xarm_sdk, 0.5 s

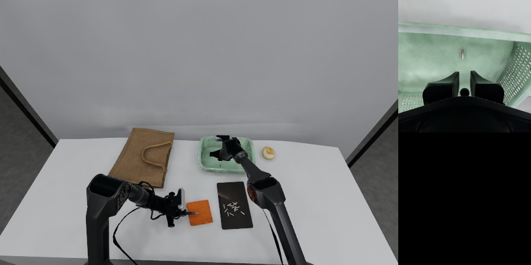R 566 -89 71, 35 13 -93, -8 99 11, 15. L 280 90 48, 10 -62 -78, 99 10 4, 12. Camera -89 -12 989, 67 4 -74, 4 -100 -2
right.set_servo_cartesian([565.9, -89.4, 71.1, 173.1, 21.2, -177.6])
right.set_gripper_position(127)
left.set_servo_cartesian([280.1, 90.4, 47.8, 176.7, 38.4, 93.5])
left.set_gripper_position(106)

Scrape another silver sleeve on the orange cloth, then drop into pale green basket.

right.set_servo_cartesian([457.2, -124.7, 104.6, 180.5, 12.3, -157.6])
right.set_gripper_position(131)
left.set_gripper_position(0)
